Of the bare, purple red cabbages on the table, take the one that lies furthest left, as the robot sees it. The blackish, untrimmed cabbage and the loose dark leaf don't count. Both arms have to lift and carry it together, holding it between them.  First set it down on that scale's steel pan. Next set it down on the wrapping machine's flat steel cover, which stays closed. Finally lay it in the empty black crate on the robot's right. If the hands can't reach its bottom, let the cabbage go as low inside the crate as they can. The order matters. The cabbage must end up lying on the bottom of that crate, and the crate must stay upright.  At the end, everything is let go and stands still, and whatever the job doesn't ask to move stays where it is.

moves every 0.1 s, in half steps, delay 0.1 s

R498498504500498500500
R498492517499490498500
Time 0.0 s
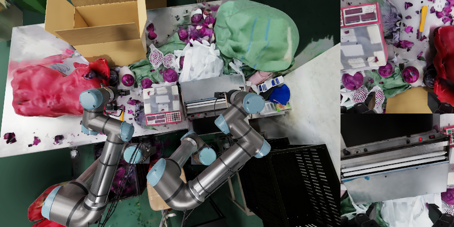C577 R578695327501588547400500502088 L424696332501589546400501500088

R492482536499480498500
R486472564498466497500
R476464594496452495500
R463462626495438494500
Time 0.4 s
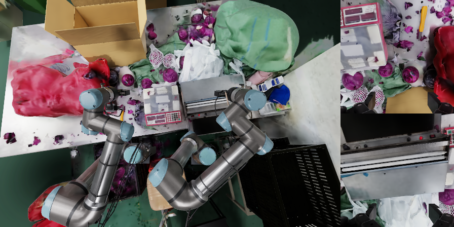C577 R577693331498589546400500495088 L424696332501589546400501500088

R446464657494426492500
R425472688496414491500
R395488716496404491500
R361508740497396490500
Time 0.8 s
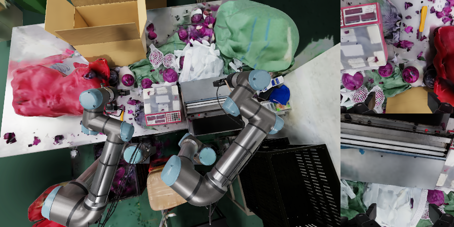C577 R572688349488590542406503466088 L424696332501589546400501500088

R383514690497418492500
R351534700498412491500
R313560706498406491500
R340554663500426493500
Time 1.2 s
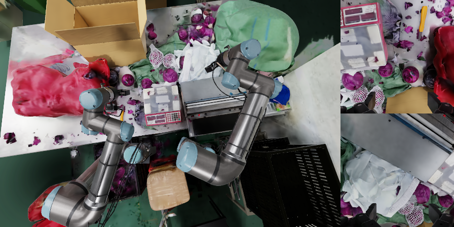C577 R557690374476591534426505433088 L424696332501589546400501500088

R296582674500416493500
R341566624499438496500
R290594637502426496500
R337576599500444497500
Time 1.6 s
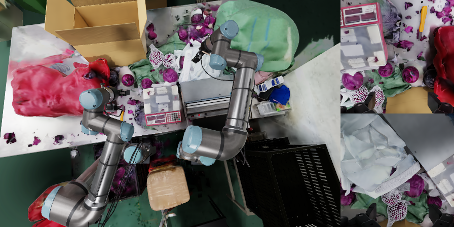C577 R536698394469592524452507413088 L424696332501589546400501500088

R277608610500428497500
R325586581500444497500
R265622584500430497500
R315598558500446497500
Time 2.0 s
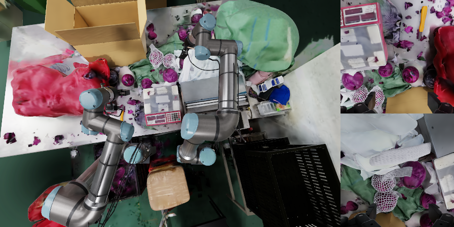C577 R513708407465592515477507403088 L424696332501589546400501500088

R259634553502434499500
R313606535502450499500
R261640526502436499500
R315610515502452499500
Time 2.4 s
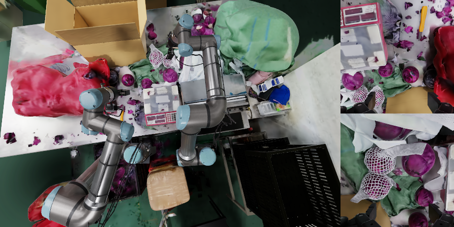C577 R484724414463593506504508400088 L424696332501589546400501500088

R270640502502440499500
R324610496502456499500
R287636481502446499500
R268656463503442500500
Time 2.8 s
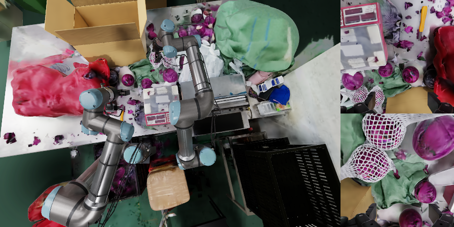C577 R460739415463593498526508404088 L424696332501589546400501500088

R310628466501452502500
R305636453501450502500
R320630446501454502500
R336620444500458500500
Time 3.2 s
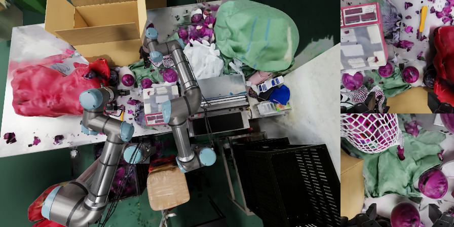C577 R438753411464593492544509410088 L424696332501589546400501500088

R370598451500466500500
R412566467500478500500
R447540477500486500500
R473522488500494500500
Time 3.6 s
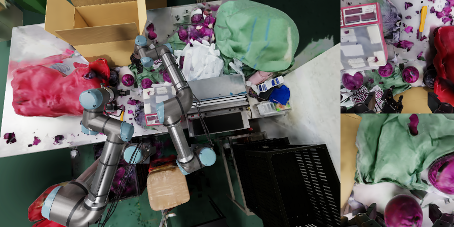C577 R421766405465593486557509418088 L424696332501589546400501500088

R487512493
R493508498
R496504498
R497504500
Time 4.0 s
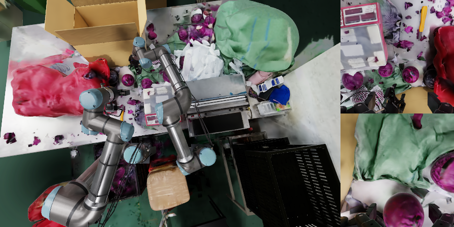C577 R420767404466593486558509419088 L424696332501589546400501500088

hold
hold
hold
hold
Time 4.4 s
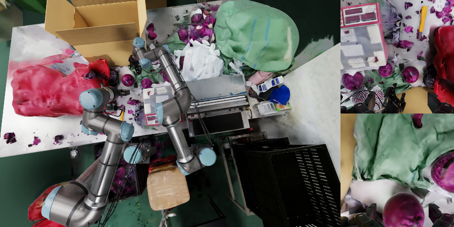C577 R419768404466593486558509419088 L424696332501589546400501500088

L500502503
L500504507499494496500
L501510517498486491500
L500518530496476485500
L500528543494464479500
L497538555493454475500
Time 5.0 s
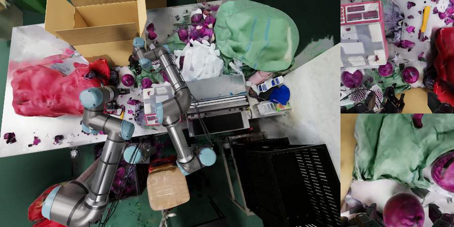C577 R419767404466593486558509419088 L424697334502589546400504495088

L495546566491444469500
L491556577490434464500
L486566587488426461500
L480576593487420457500
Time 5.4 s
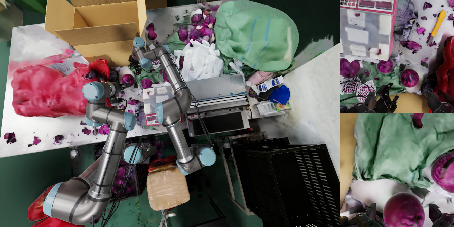C577 R419767404466593486558509419088 L423702341503590543405516473088

L471586597486414453500
L464594601485408451500
L455604602484402449500
L448612600484398449500
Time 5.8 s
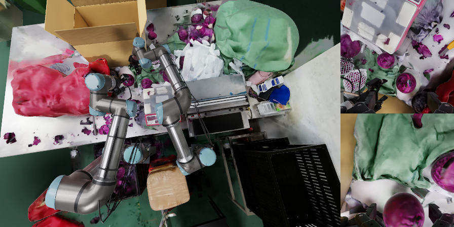C577 R419767404466593486558509419088 L420712353505592539425529441088

L441620598483396448500
L433626594483396448500
L427632586483396448500
L422634579482396451500
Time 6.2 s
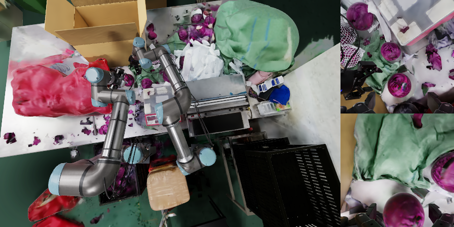C577 R419767404466593486558509419088 L412728366510593535470536412088

L419636569482398451500
L418634560482402453500
L419632552483406455500
L420626544483412458500
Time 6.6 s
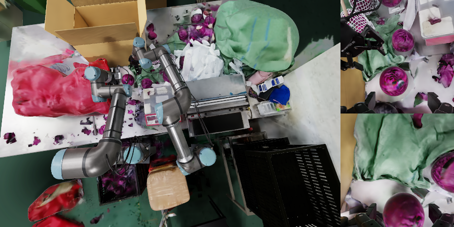C577 R419767404466593486558509419088 L403745374514593533516531406088

L425618534485418461500
L431608528486426465500
L439596522487436470500
L448582514489446473500
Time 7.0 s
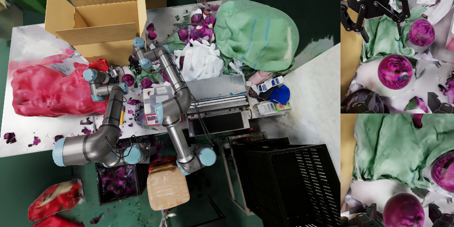C577 R419767404466593486558509419088 L394759378518593533550520416088

L458566512491456479500
L470548507493468485500
L481530505496480491500
L488518504498488494500
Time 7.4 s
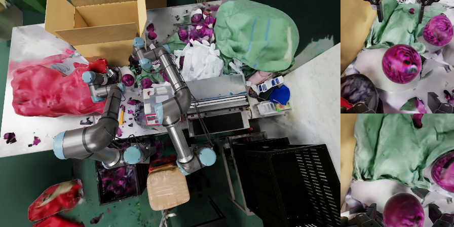C577 R419767404466593486558509419088 L389766379520592532564513424088

L494508502499494496500
L497504502
hold
hold
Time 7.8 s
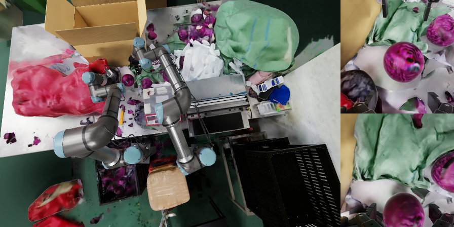C577 R419767404466593486558509419088 L388767379520592532567511427088

hold
hold
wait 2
R500512500500500500460 L501510502501500502460
R500524500500500500460 L504522502501500502460
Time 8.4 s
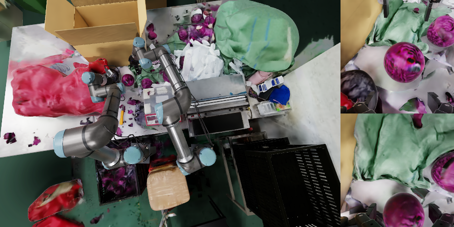C577 R419767404466593486558509419088 L388767379521592533567511427088

R500536500500500500460 L505534504500500500460
R503542500 L507542502
R500548500500500500462 L507546502498500501464
R500552500500500500477 L507548502498500501480
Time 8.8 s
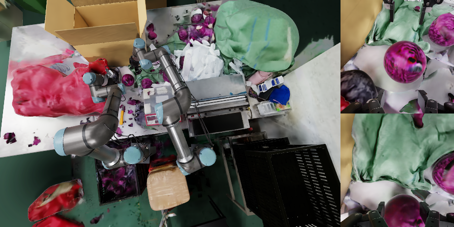C577 R419771404465593486558510419048 L389771380521592533568511427048

R499552498500500500492 L508548501498502501492
R498556497499500498492 L508550501498502501492
R496556495 L508550501
R495558494 L510550503
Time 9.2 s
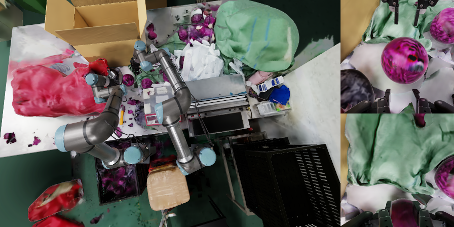C577 R419775404465593487558510419040 L389776380520592533567511427040

R495556494 L507548502
R492556493 L508550504
R491556492 L508550504
R491556492 L511550504
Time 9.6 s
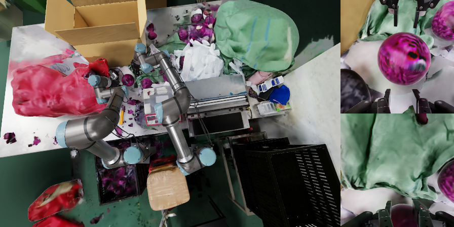C577 R419781404466593486558510419040 L390782381520592533567511427040

R491556492 L511548504
R494544492 L508536501
R490540490 L511532504
R487536487 L513528507
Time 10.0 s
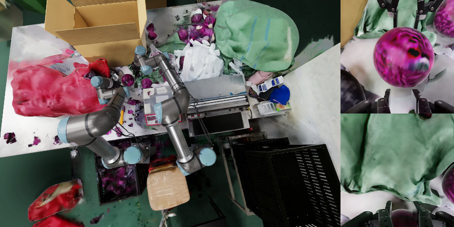C577 R418786403466593486558510419040 L391787382520592533567511427040

R486532485 L514524509
R483526485 L517518509
R482520483 L518512511
R486514488 L514506509
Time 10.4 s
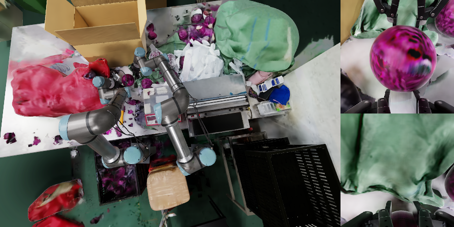C577 R416788402466593486558510419040 L393790383520592533567511427040

R490512490 L510502507
R495504494 L506496505
R496500495 L504490502
R499488496 L503480500
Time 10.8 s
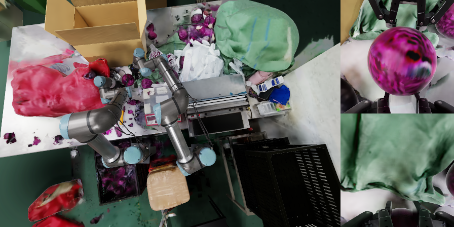C577 R415789401466593486558510419040 L394790384520592532567511427040

R499478496 L503470500
R499468498 L503460500
R497458500 L503454500
R497464500 L503462500
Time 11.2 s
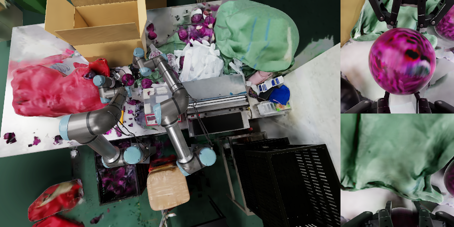C577 R415787401466593486558509419040 L394788384520593532567511427040

R497474500 L503472500
R496484498 L503482500
R496490498 L504488502
R496494498 L502492503
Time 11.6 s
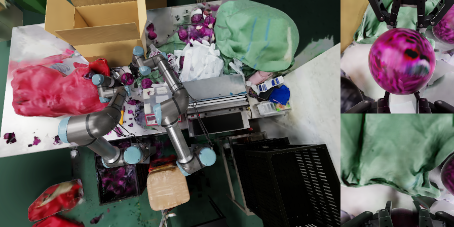C577 R415784401466593486558509419040 L394784384520593532567511427040

R497496500 L502496503
R496496498
R496498498
hold
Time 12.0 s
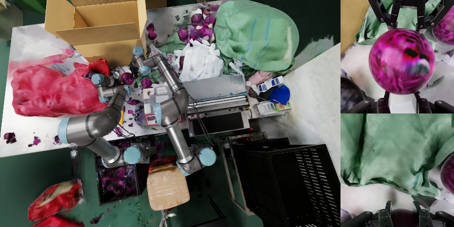C577 R415783401466593486558509419040 L394783384520592532567511427040

L503504500
L503504500
L503504500
L503504500
L503504500
L503504500
L503504500
R504490495 L508494497
R510480493 L514486495503500498500
R514474489 L520478493
R520470487500500503500 L526474491
R525468486 L529472488502502496500
R528470484 L532470489
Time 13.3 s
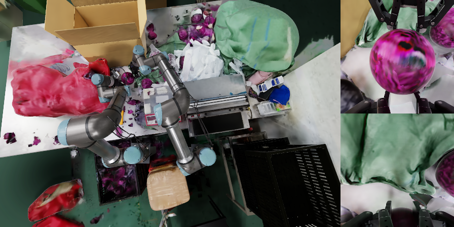C577 R417780400466593486558509419040 L395780383520592533567511427040

R528470484 L533472487502502496500
R529472483 L535474486
R530472480498502501500 L535474486502504496500
R531474481 L536474485
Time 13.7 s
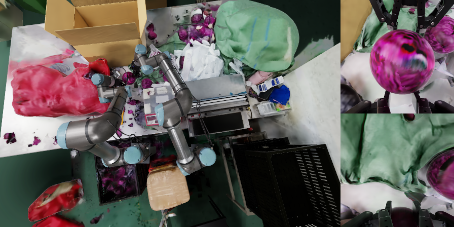C577 R421776398465593487557510419040 L400776382522592534567511426040

R531474481 L535476486
R531476481 L536478485503502498500
R533476480 L538478484
R533476480498502501500 L538478484503502498500
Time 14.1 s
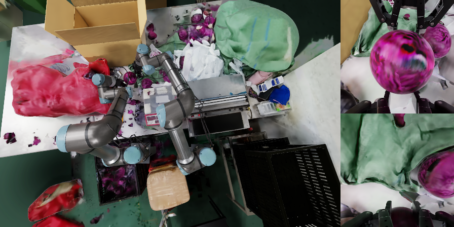C577 R425773397465593486557509418040 L403773380523591534566511426040

R534476479 L539478482
R534476479 L539478482500504497500
R534476479 L539478482
R534476479498502501500 L539480482500504497500
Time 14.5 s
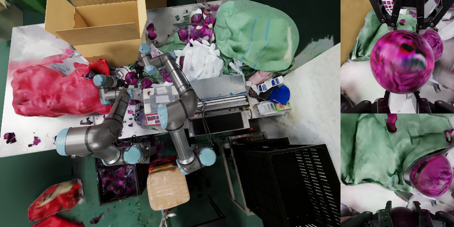C577 R430769394465593486556509418040 L408769378524591535565511425040

R531478481 L536482485
R530480480 L536482485
R531480479501502502500 L538482484500504497500
R533480477 L538482484
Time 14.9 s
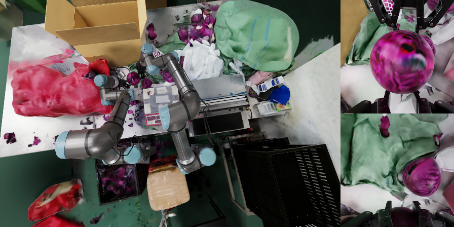C577 R434767392465593486555509417040 L411766376525590535565511425040

R533478477501502502500 L539482482503504498500
R535478476 L539480482
R531480479498502501500 L537482482
R531480479 L537482482503504498500
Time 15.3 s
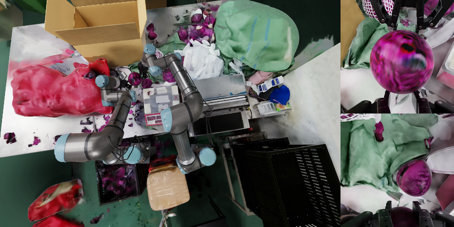C577 R439763390465593487554510417040 L416763374526590535564511424040

R531480479498504501500 L537482482
R532480476 L538484481
R532482476 L538484481500504497500
R532482476 L538486481
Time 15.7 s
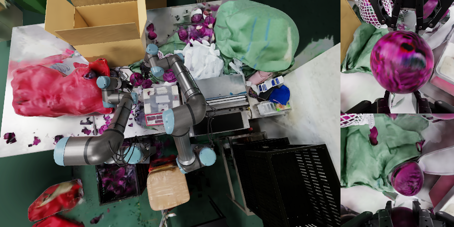C577 R443761387464593488553509416040 L420761372527589536563512423040

R533482475 L540486480
R532484476500502500500 L538486481500504497500
R533484475 L539488478
R532486473500504500500 L539488478
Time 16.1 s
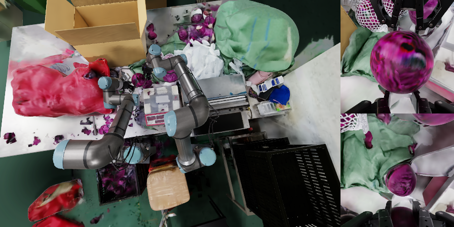C577 R447758385464593488552509415040 L425758369528589536562511423040

R532488473 L539490478500504497500
R534490472 L540492477
R534490472 L540492477500504497500
R534492472498502501500 L540494477
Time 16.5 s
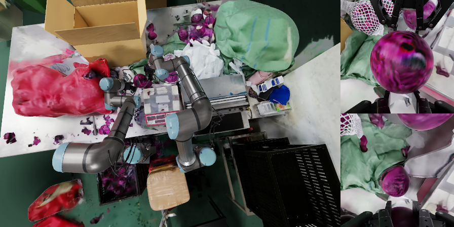C577 R451757382464593489551509415040 L428757367529589536562511422040

R534494472498504501500 L539496475502506499500
R534494469 L539498475
R534496469 L541498474
R533496470 L539498475
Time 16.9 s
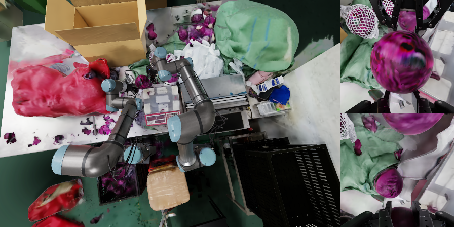C577 R456756379464593489550509414040 L433756364530589535560511421040

R533498470501502502500 L539500475500504497500
R533498470 L538502474
R533500467501504502500 L539502472500506497500
R533500467 L539502472
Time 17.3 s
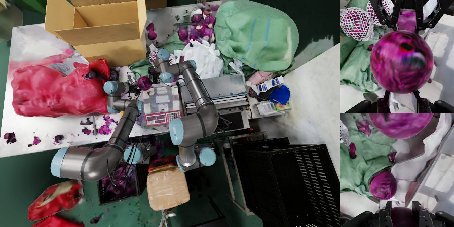C577 R460755376464593489549509413040 L437755361531588535559511420040

R531500469 L538502474
R533502470498504501500 L538504474
R533502470 L538504474502504499500
R533502467500504500500 L539504472
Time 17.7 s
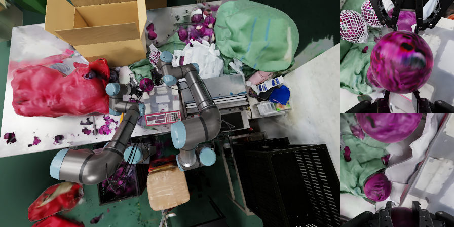C577 R465755372464593490548509412040 L442755358532588535558511419040

R533502467 L539504472502506499500
R535502466501504502500 L539504472
R535502466 L541504471499506498500
R535502466501504502500 L541504471
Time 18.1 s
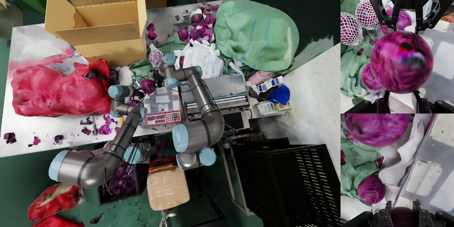C577 R470755368464593491546509412040 L446755354533588535557512418040

R530502470 L536504475499506498500
R530502470498504501500 L536504475
R530502470 L536504475
R531502469498504501500 L538504474502506499500
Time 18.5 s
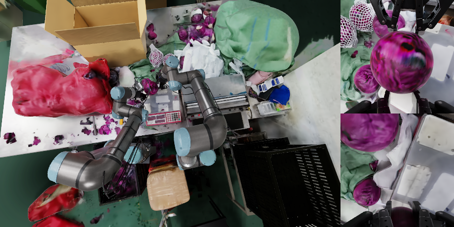C577 R474755364464593492545509411040 L450755351533588534555511417040

R533502467 L539504472
R535502466500504500500 L539504472502506499500
R535500466 L541502471502506499500
R533500465500504500500 L541502471500506497500
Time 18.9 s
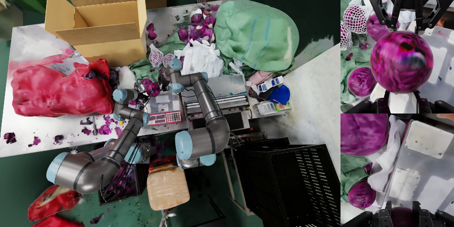C577 R479755361464593492543509410040 L454755348534588534554511416040

R530500470 L536502475
R529502468500504503500 L536502475
R530504470500504503500 L536504475500506497500
R530504470500504503500 L536504475
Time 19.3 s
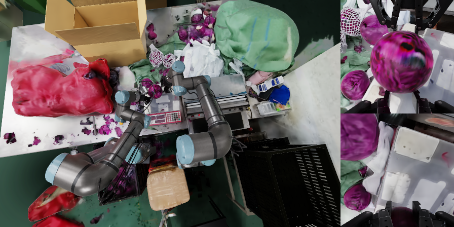C577 R483755357464593493541509409040 L458755345535587533552511415040

R529506468500504503500 L536506475502506499500
R529506468500504500500 L536508475
R522506476 L528508481
R520508477500504500500 L528510481500504500500
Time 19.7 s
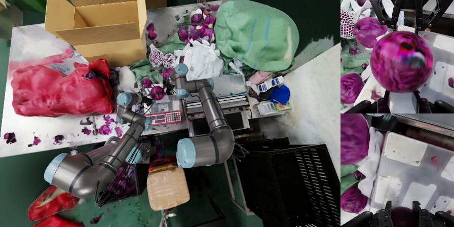C577 R487755354464593494540509409040 L462755342536587533551511415040

R519510478 L527512482
R515512481 L525510483
R515514481 L523514485500504500500
R512518483500502503500 L522516486
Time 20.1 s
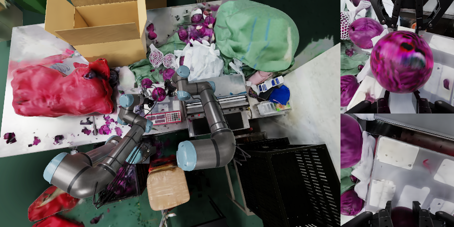C577 R489756352464593494539509408040 L464756340536587533550511414040

R512518483 L520518487
R507516487 L517516489
R504514489 L512514493
R502510493 L509510496
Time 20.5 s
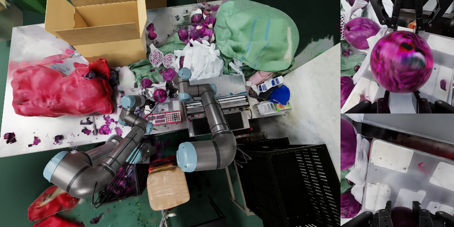C577 R491757350464593495538509408040 L466758338536587532549512414040

R501512494 L509512496
R501514494 L509514496
R499512496 L508514497
R499514496 L505514496500502500500
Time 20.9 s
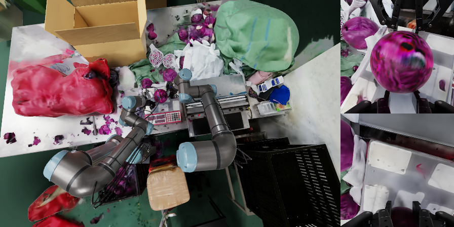C577 R492759349464593495538509408040 L467759338536587532549512414040

R500514497 L503516498
R500512497 L503514498
R502512499 L500514497
R502514499 L500514497
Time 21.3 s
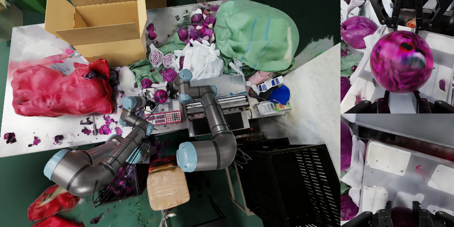C577 R492760349463593495538510408040 L467760338536587532549512413040

R502516499 L499516496
R503518500 L496516495
R504518499 L495516496497500502500
R506516501 L495516496
